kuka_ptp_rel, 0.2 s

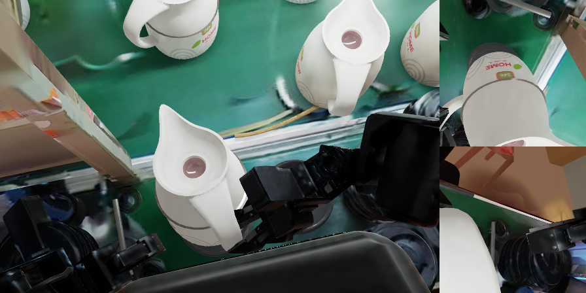R joints -16 -56 56 -137 -24 39 44, 177 -22 226, -28 73 -62, 96 20 -20, 22. L joints -25 86 -81 -154 128 -8 38, 178 121 241, 21 -51 -83, 31 -77 55, 69. Camera 149 9 938, 24 -5 -97, -20 -98 0

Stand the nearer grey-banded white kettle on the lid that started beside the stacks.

R: PTP_REL {A1 1.03, A2 -0.51, A3 0.71, A4 0.41, A5 0.96, A6 -1.48, A7 -0.45}
R: GRIP(0.0)
L: GRIP(70.3)
